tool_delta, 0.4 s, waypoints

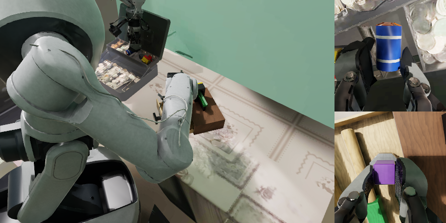R 50 793 743, 2 87 49, 100 -3 2, 26. L -173 739 1096, -11 95 -30, -49 21 85, 29. Camera 844, 0 74 67, 100 0 0

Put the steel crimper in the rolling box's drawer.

R500501500500500500482 L500501494500500500483
